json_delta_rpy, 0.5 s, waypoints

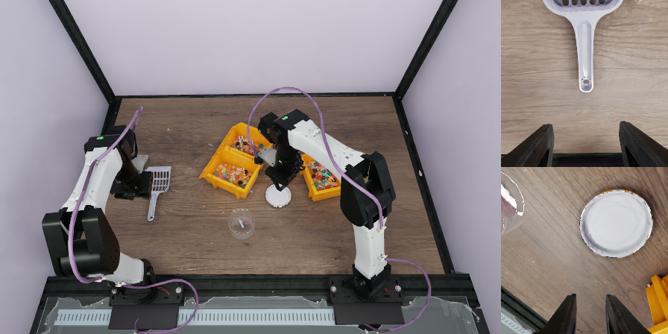R 278 -82 123, -17 4 -98, 76 -63 -16, 20. L 240 332 135, -2 0 -100, 0 -100 0, 45. Camera -167 4 965, 52 1 -86, -1 -100 -1

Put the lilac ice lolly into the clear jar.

{"right": {"position": {"x": 57.3, "y": -144.8, "z": -18.9}, "rotation": {"roll": -5.0, "pitch": 14.0, "yaw": -34.1}}, "left": {"rotation": {"roll": -0.1, "pitch": 0.0, "yaw": 0.0}}}
